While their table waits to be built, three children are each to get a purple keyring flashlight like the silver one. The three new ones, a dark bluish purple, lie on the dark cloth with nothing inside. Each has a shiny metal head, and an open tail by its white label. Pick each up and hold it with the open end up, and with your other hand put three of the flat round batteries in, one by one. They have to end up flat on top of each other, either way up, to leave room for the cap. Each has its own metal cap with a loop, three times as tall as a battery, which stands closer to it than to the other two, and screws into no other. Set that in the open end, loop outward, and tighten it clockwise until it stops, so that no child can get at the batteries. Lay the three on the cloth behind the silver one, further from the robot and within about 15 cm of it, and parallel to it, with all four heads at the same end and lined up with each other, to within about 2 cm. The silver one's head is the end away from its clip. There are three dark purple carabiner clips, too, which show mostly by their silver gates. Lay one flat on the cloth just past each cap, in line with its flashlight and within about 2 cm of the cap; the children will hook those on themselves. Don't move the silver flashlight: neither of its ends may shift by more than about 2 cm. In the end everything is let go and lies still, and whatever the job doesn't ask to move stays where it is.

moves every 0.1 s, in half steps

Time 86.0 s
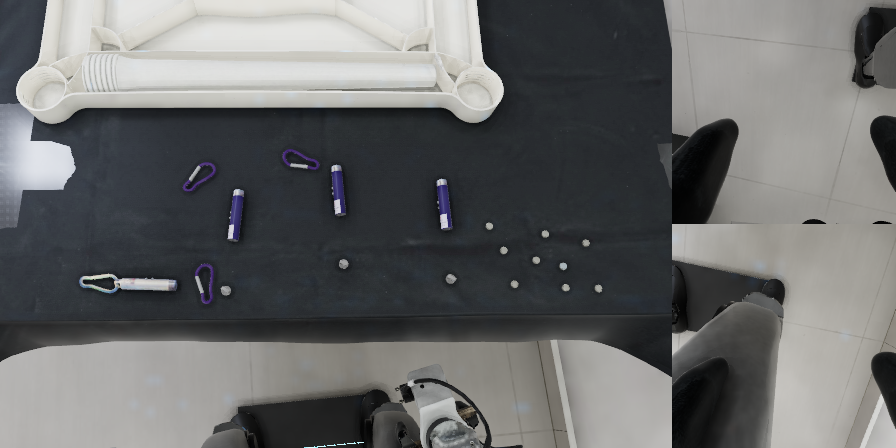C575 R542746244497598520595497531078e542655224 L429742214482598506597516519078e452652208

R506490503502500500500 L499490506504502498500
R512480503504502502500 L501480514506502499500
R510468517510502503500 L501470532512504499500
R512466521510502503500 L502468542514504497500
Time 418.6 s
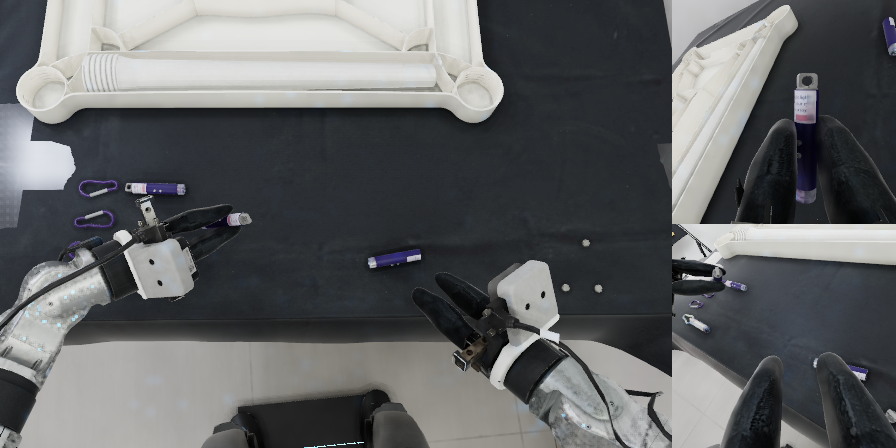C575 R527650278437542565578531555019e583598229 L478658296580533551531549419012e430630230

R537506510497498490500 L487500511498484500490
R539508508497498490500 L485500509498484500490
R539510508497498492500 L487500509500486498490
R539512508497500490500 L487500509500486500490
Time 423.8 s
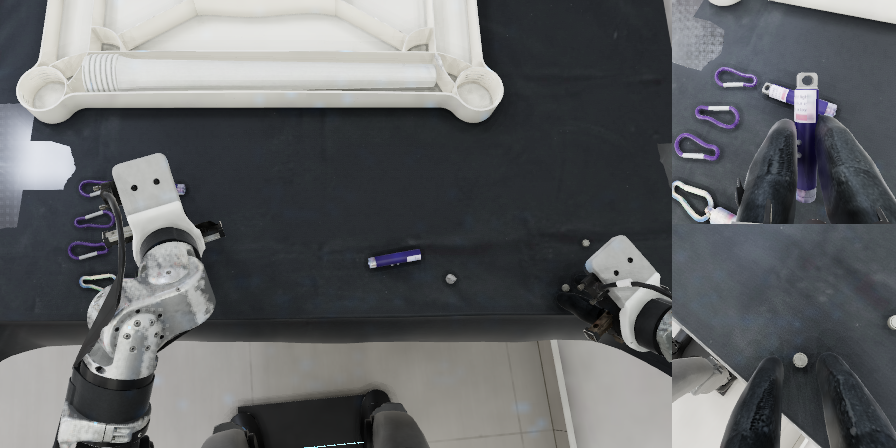C575 R573681282462582543576500565019e584609230 L455666304467569564592508538012e454646235

L484508496491458485490e552504519
L488508497493458485490e553504517
L486506497495458485490
L480506496497456488490
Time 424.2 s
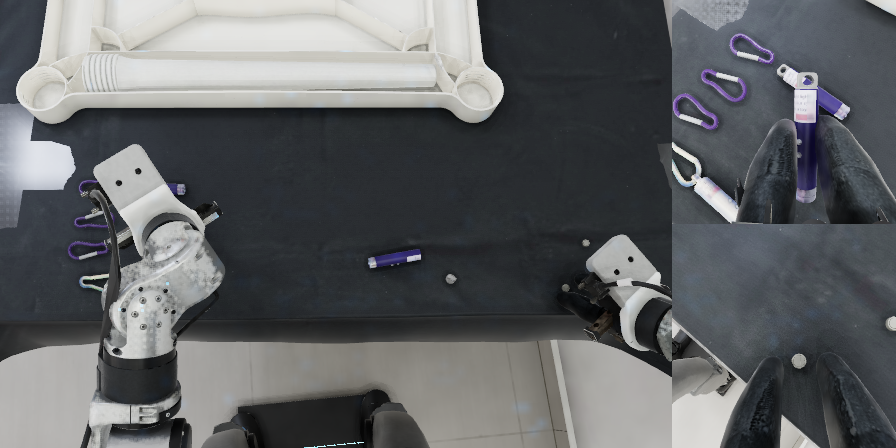C575 R573680282462582543576500565019e584609230 L453668303461576552580500561012e462647238

L486506497499458486490
L490504497502460484490
L492504497504460482490
L494504499504460482490e543492512
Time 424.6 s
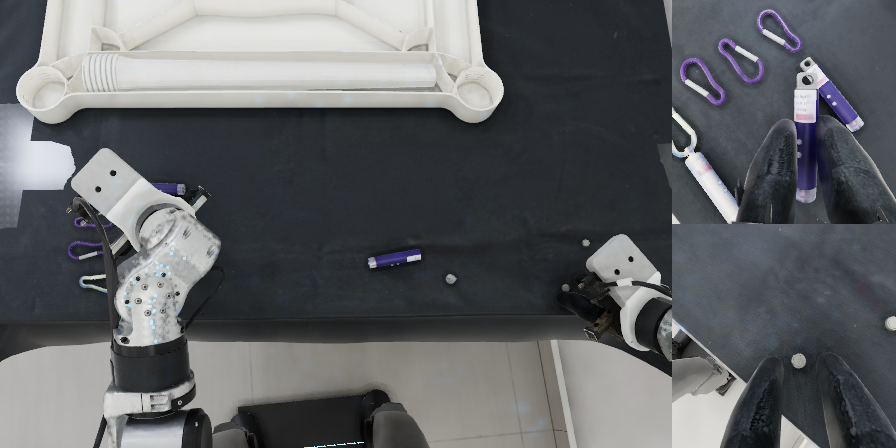C575 R573680282463582543576500565019e584609230 L451670302459581541561491579012e466646240

L494502499504460482490e547490515
L490504497504458484490
L488502499505460486490
L492502499505460486490
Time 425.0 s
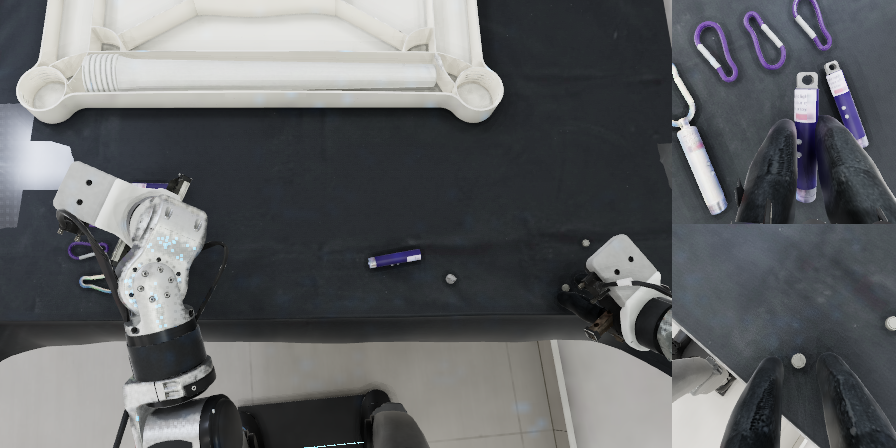C575 R573680282463582543576500565019e584609230 L449672301460586532535483592012e472644242

L496500500504462484490
L498500500504462484490
L498502502504462484490e528478519
L502504502503474490490e529482515
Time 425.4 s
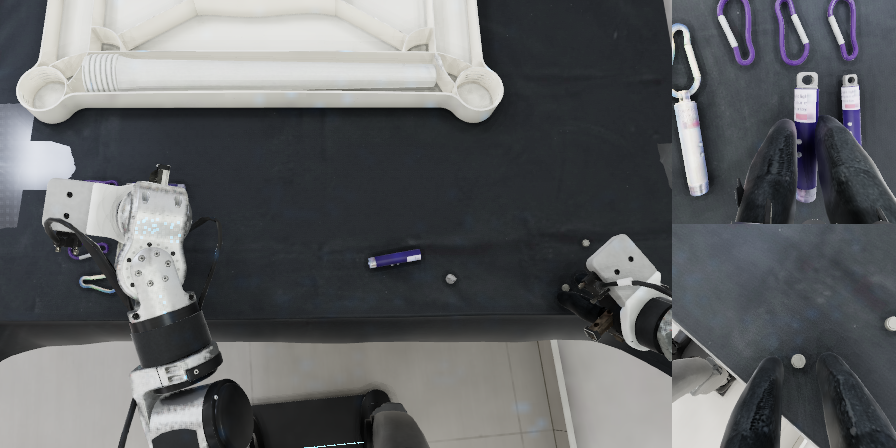C575 R573680282463582543576500565019e584609230 L448674300465591524509478597012e474642244

L500506502502486498490
L496504504502494504490
L503500508504498504490
L505496511502500504490
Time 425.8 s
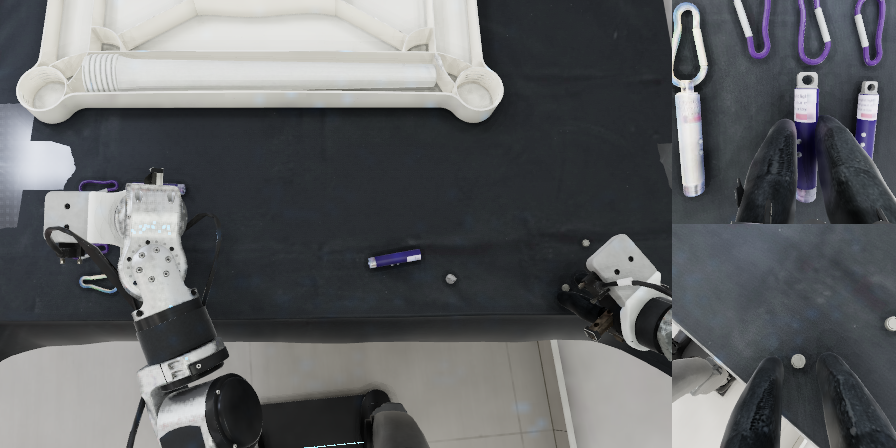C575 R573680282463582543576500565019e584609230 L447677299467592521500478598012e476641245

L505494511503502506490
L507494511501504506490e516490505
L505492513503506508490e518490504
L505494509501506508490
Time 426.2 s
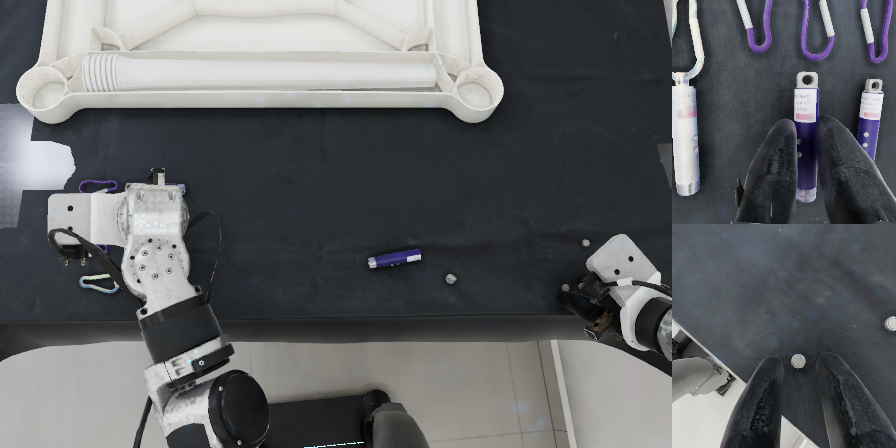C575 R573680282463582543576500565019e584609230 L447678299467592520498478598012e478640245

L501494510501506510490
L507492513501508508490
L507492513501508508490
L505490513503508508490
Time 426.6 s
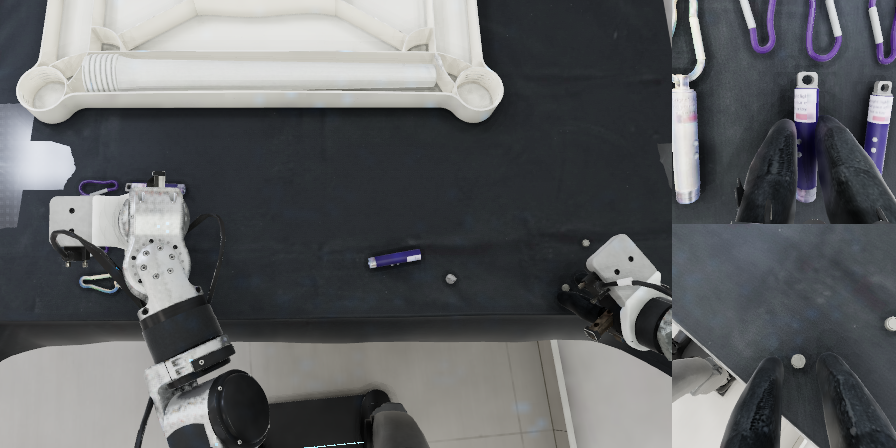C575 R573680282463582543576500565019e584609230 L447679299467592520498479598012e478640245

L505490513503508508490
L505490513503506508490e514494503
L505492511503506508490e514492503
L505492509501506508490
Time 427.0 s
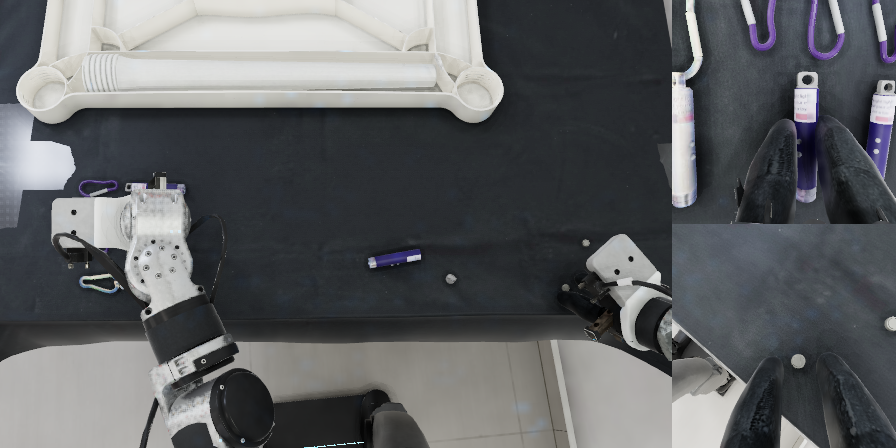C575 R573680282463582543576500565019e584609230 L447680299468592520498478598012e479640246

L503490512501508508490
L505488515503508508490
L505486515503508508490
L505484515503508508490
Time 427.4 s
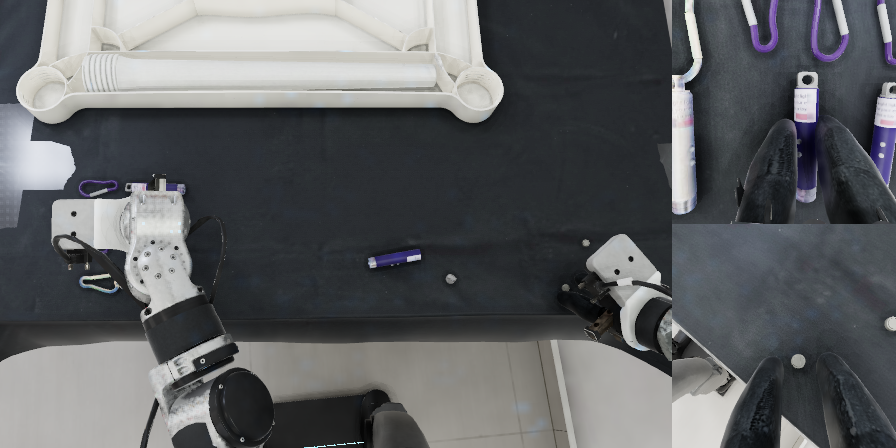C575 R573680282463582543576500565019e584609230 L447681299468592520498478598012e479640246

L505484513503508508490
L507486513503508508490
L507484513503508508490
L503486510501506508490
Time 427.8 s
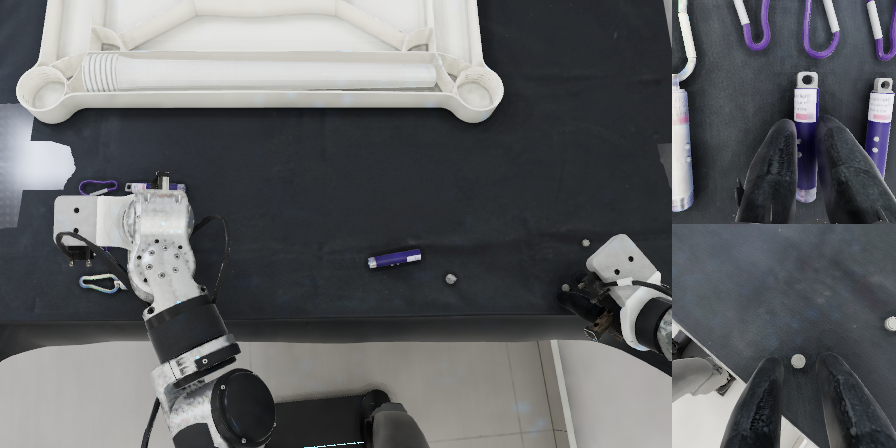C575 R573680282463582543576500565019e584609230 L448680300466592521501478597012e479640246

L503490506502504504490
L502494504
L502496504
hold
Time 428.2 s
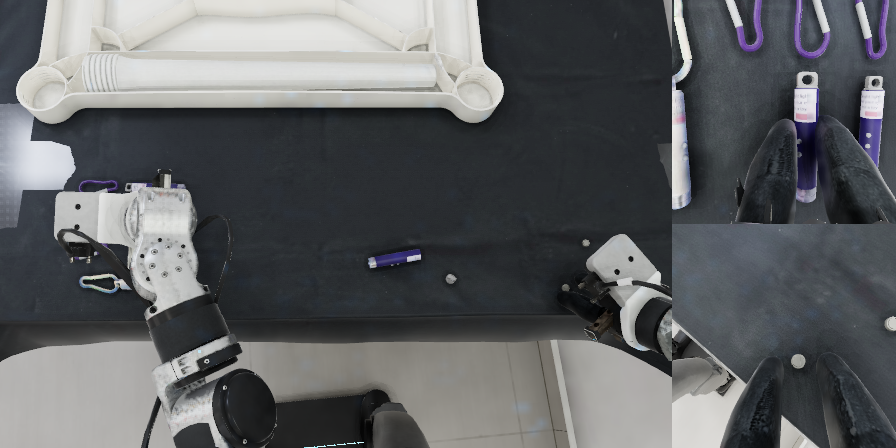C575 R573680282463582543576500565019e584609230 L448679300465591522502477597012e479639246

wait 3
L500504502
L499508506
L499510508
L499512508
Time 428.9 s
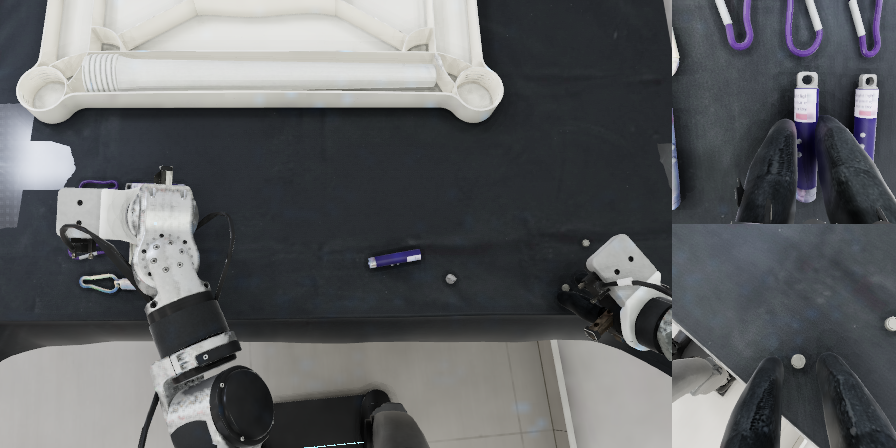C575 R573680282463582543576500565019e584609230 L448680302465591523503477597012e479639246

L500510502
L498506500
L498502498500498500514
L498502498498498500511
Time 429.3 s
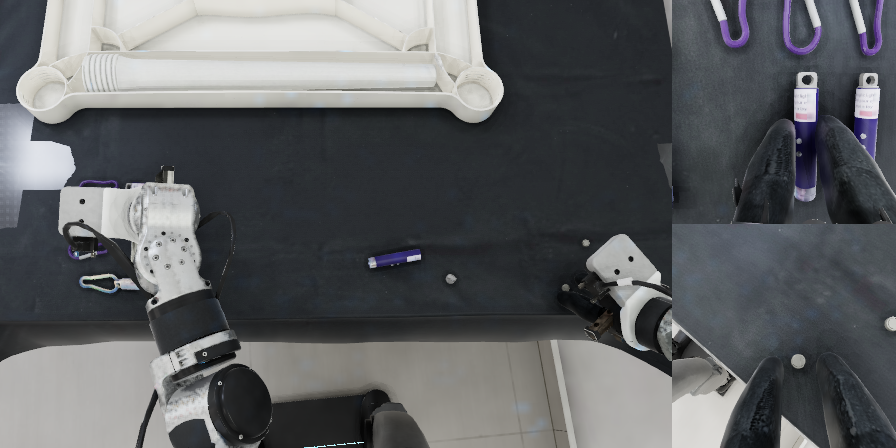C575 R573680282463582543576500565019e584609230 L448681302465591523503477597017e479639247

L498502498500498500508
hold
hold
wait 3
L504490500
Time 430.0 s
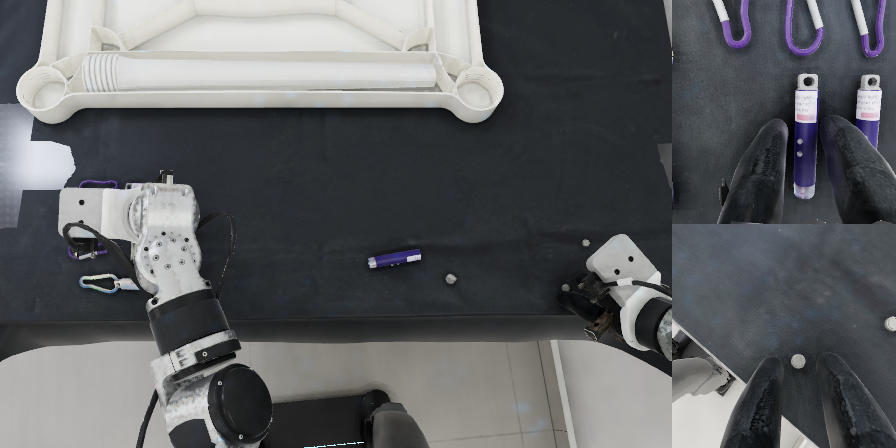C575 R573680282463582543576500565019e584609230 L448681302465591522502477597021e479639247

L506478501
L510468499
L510466503
L516468505500506500500
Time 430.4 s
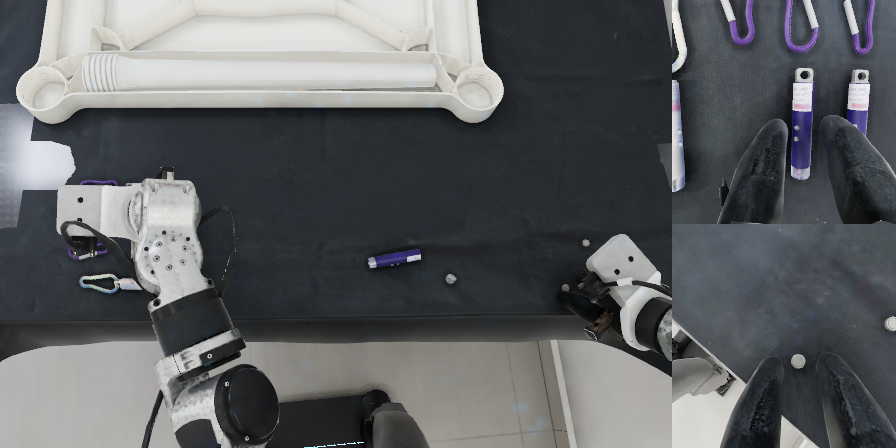C575 R573680282463582543576500565019e584609230 L449677302465591522501477597021e480638247

L520470506498510500500
L526468506498512500500e522484506
L519474508500510500500e522484506
L518484504498512500500
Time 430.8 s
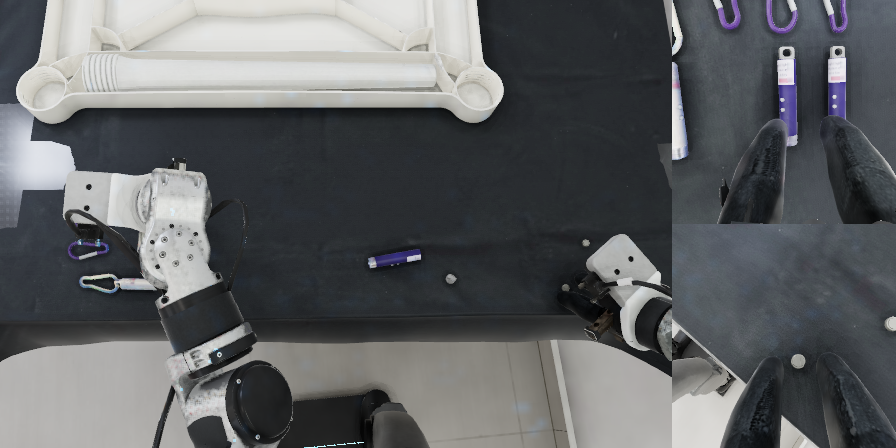C575 R573680282463582543576500565019e584609230 L453672302467591523507478597021e483636248

L520492504496518500500
L533488509496522498500
L537486510498524498500
L539486512498524498505
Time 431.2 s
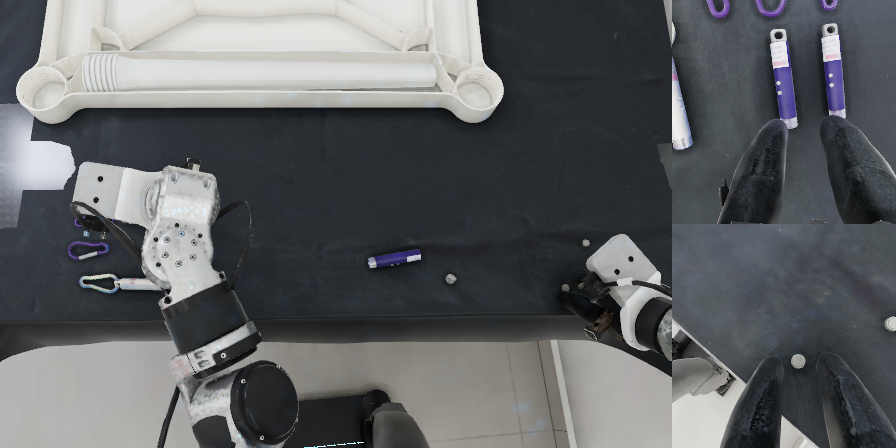C575 R573680282463582543576500565019e584609230 L457671303470592524517481597022e485635248

L541488512498526498505e518486504
L541490512498526498500e518482506
L537492508496526498500
L522496504496518500500
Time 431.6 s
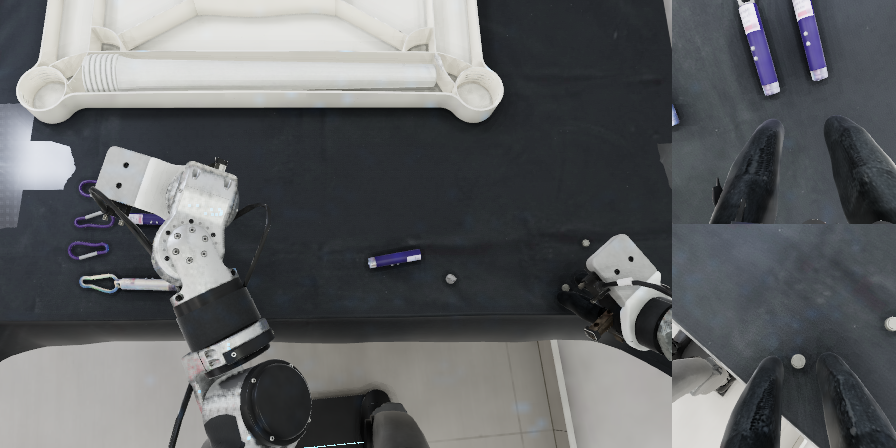C575 R573680282463582543576500565019e584609230 L463670304475593527531481593026e487633248

L524492506498518500500
L531492507498520500500
L539490510498526498500
L539490510498528498500
